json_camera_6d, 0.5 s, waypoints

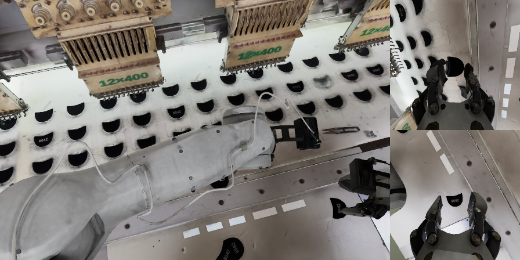R 363 167 644, -60 33 73, 27 -78 56, 62. L 181 46 672, 40 13 91, 8 98 -17, 42. Camera 697, 0 -47 -89
{"right": {"position": [0.363, 0.167, 0.644], "rotation": [-0.757, -0.533, -0.377, 0.268, -0.781, 0.564], "gripper": 0.062}, "left": {"position": [0.181, 0.046, 0.672], "rotation": [0.915, -0.136, -0.381, 0.076, 0.983, -0.169], "gripper": 0.042}}

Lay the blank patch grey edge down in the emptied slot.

{"right": {"position": [0.364, 0.101, 0.634], "rotation": [-0.331, -0.895, -0.299, 0.355, -0.411, 0.840], "gripper": 0.062}, "left": {"position": [0.204, 0.029, 0.641], "rotation": [0.542, -0.365, -0.757, 0.263, 0.929, -0.260], "gripper": 0.039}}
